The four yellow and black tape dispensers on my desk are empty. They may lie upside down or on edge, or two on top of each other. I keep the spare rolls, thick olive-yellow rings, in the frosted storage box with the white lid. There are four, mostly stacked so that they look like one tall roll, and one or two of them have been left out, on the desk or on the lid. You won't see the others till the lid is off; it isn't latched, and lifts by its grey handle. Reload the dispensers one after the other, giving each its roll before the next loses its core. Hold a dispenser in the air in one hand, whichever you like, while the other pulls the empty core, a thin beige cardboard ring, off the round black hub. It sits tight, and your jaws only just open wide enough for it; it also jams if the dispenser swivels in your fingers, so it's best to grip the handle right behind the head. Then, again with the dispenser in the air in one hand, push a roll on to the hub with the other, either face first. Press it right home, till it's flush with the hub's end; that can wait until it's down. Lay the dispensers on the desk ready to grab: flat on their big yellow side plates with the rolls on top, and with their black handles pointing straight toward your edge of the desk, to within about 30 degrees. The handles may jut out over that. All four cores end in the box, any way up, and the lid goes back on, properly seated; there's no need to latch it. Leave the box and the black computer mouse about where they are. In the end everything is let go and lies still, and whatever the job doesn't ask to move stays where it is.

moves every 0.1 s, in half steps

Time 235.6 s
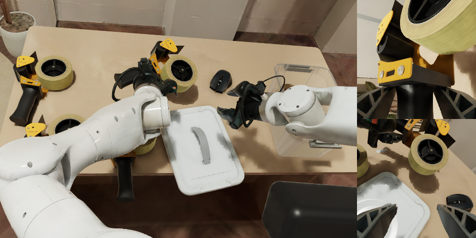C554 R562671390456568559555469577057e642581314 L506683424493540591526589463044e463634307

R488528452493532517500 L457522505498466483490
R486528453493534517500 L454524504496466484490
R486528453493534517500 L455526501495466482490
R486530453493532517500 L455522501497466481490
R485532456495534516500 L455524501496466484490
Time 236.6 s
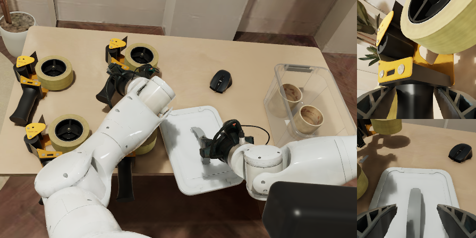C554 R556686372478564573595496532057e637601321 L482695424455555570567573486044e479645309

R495516503499512507500 L457526496496464484490
R500508500 L460524497494466485490
R502500504 L477512499497480490490
L484506500498484492490
L483510498498482492490
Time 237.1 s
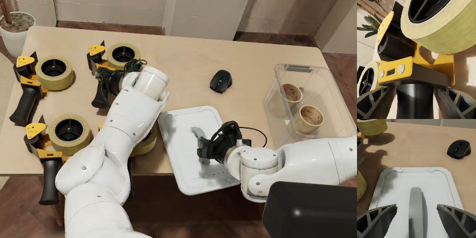C554 R556687372479564574596498529057e636603321 L473700422446563556576565500044e487645312

L489506501499486494490
L495506503501494497490
L497510504501496497490e504486512
L499514503e504488512
L497506506
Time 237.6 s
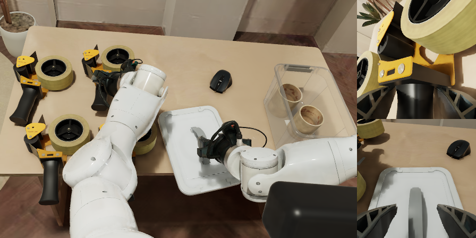C554 R556687372479564574596498529057e636603321 L471704422445565552578562504044e490642315

L500508504
L507512505
L507512505
L506508503
L505506502501502502514
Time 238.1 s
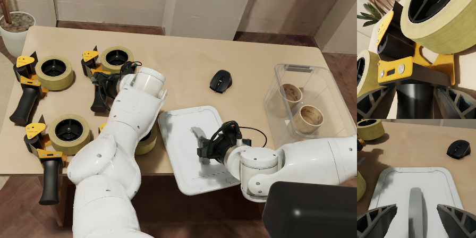C554 R556688372479564574596498529057e636603321 L471706422444564552577563505045e491642315

L505504502500502500509
L505504502500502500507
L504502500
L504504500
L504504500
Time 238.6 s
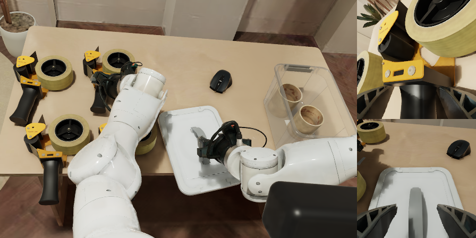C554 R556688372479564574596498529057e635604321 L471706422444564553577563505053e491642315

L504504500
L502502499
L502502499
L502504499
L502502499
hold
R497522515 L515486485
R493542529499502498500 L527472470
R494554535 L534460462
R495554532 L535458459
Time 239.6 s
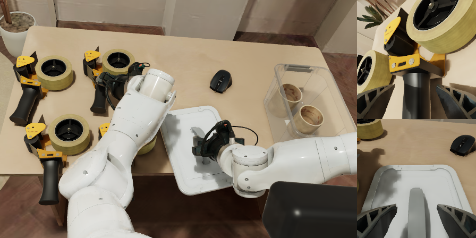C554 R554695377480565574596498528057e631608323 L478700417445564553578563505052e487646310

R498544526 L530464466
R500536518 L507454478503502496500
R499530512 L492448486502504492500
R500528509 L483442493503504494500e436466500
R501522506 L489454492503502496500
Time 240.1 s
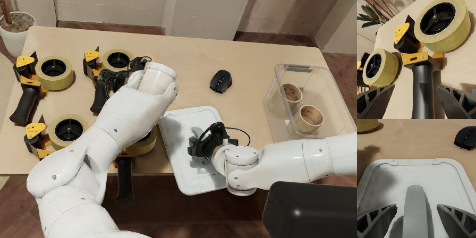C554 R553703381480565574596498528057e628613324 L479690411450568554582557504052e474643308

R502514504 L491470496
R501506502500502500460 L492480498501502497500
R500502500500502500460 L487480498500502496500e467472502
R502500499500500500460 L486478499501500497500e466468504
R503500501500500500476 L487476500502500499500
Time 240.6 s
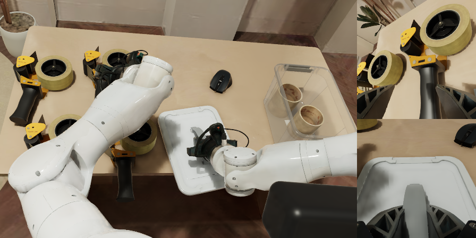C554 R553705382480565574596498527024e627614324 L478685411454569555584554504052e468638308

R503500501500500500477 L490482498
R500500500500500500477 L489484497501500497500
L490484498e474468502
L488488499e473462505
L488486502
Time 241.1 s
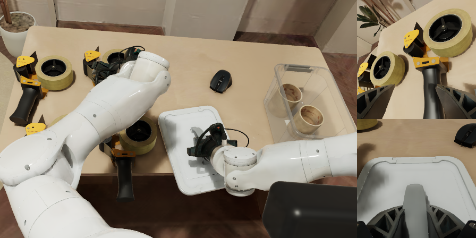C554 R553705382480565574596498527024e627614324 L477682410456570556586552503052e464633309

L493494499
L495498498
L493498499
L495498498
L495500498
L496500500
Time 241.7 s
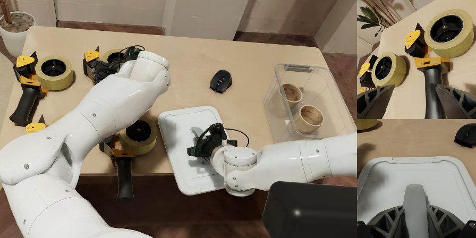C554 R553705382480565574596498527024e627613324 L477682410455570556585552504052e464632309

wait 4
R500476500
R500452500
R504416507503502501490
R508396507503504501490
R525388514503504501490
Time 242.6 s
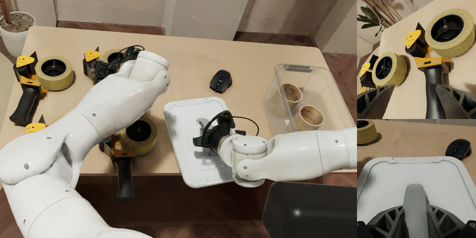C554 R556689382482565574597498525024e633604322 L477682410455570556585552504052e464632309

R539388518501504502490
R558396524501506502490
R562400526504506503490
R574410529503506501490
R577416529503506501490
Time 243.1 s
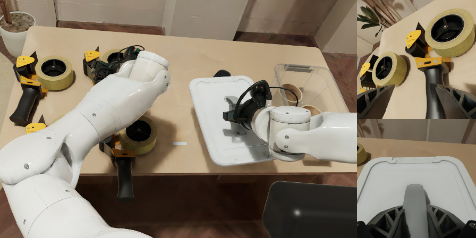C554 R573666387486565574598498520024e648591312 L477682410455570556585552504052e464632309

R585422532503508501490
R588428533503506501490
R579442530503506501490
R570456526503506501490
R562464523
